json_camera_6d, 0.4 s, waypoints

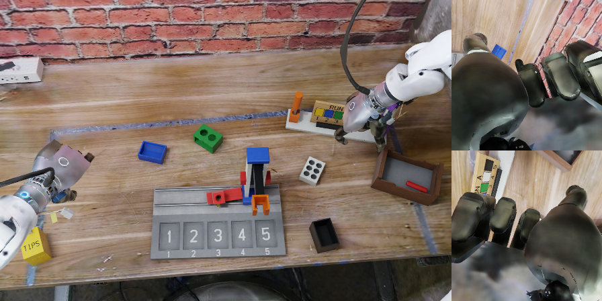R 349 -22 1105, 39 57 72, 78 21 -59, 76, tips -10 -118 249, -8 -208 250, 12 -136 156, 36 -137 149, 50 -146 133. L -330 60 964, -29 19 94, 25 -93 27, 59, tips -47 137 231, -46 207 228, -16 150 130, 6 152 125, 21 164 111. Camera 1134, 0 -50 -87
{"right": {"position": [0.349, -0.022, 1.105], "rotation": [0.485, -0.792, 0.371, 0.784, 0.206, -0.586], "gripper": 0.076, "thumb": [-0.010, -0.118, 0.249], "index": [-0.008, -0.208, 0.250], "middle": [0.012, -0.136, 0.156], "ring": [0.036, -0.137, 0.149], "little": [0.050, -0.146, 0.133]}, "left": {"position": [-0.330, 0.060, 0.964], "rotation": [-0.923, -0.315, -0.219, 0.254, -0.930, 0.266], "gripper": 0.059, "thumb": [-0.047, 0.137, 0.231], "index": [-0.046, 0.207, 0.228], "middle": [-0.016, 0.150, 0.130], "ring": [0.006, 0.152, 0.125], "little": [0.021, 0.164, 0.111]}}

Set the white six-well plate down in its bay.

{"right": {"position": [0.283, -0.004, 1.145], "rotation": [0.343, -0.936, 0.081, 0.883, 0.292, -0.369], "gripper": 0.078, "thumb": [-0.010, -0.119, 0.249], "index": [-0.007, -0.208, 0.250], "middle": [0.012, -0.136, 0.156], "ring": [0.036, -0.137, 0.149], "little": [0.050, -0.146, 0.133]}, "left": {"position": [-0.330, 0.060, 0.964], "rotation": [-0.924, -0.314, -0.220, 0.253, -0.931, 0.265], "gripper": 0.060, "thumb": [-0.047, 0.138, 0.231], "index": [-0.046, 0.207, 0.228], "middle": [-0.016, 0.150, 0.130], "ring": [0.006, 0.152, 0.125], "little": [0.021, 0.164, 0.111]}}
